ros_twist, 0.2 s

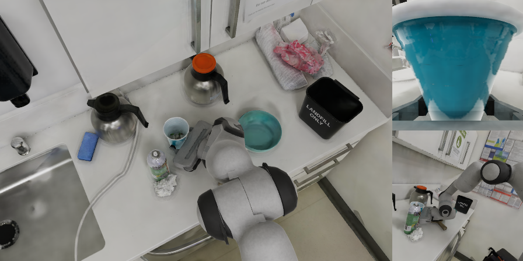R 651 268 38, 50 83 -26, 85 -52 0, 72. Camera 84 206 1212, 46 0 -89, -2 -100 -1

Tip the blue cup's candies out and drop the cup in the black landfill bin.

twist: {linear: {x: 0.001, y: -0.002, z: 0.039}, angular: {x: 0.00, y: 0.00, z: 0.00}}
gripper: {position: 0.071}
